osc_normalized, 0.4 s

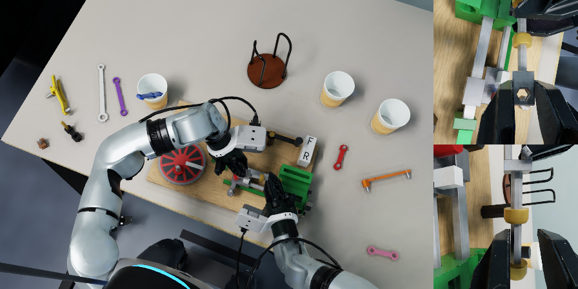R 301 -62 111, 78 57 -26, 33 -3 94, 19. L 292 -4 123, -11 -59 -80, -90 -27 33, 16. Camera 61 -52 944, 30 14 -94, 43 -90 0

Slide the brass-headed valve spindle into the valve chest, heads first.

[-0.039, -0.018, 0.010, 0.013, -0.008, 0.021, 0.53, 0.003, -0.001, 0.002, -0.003, -0.003, -0.002, 1.00]
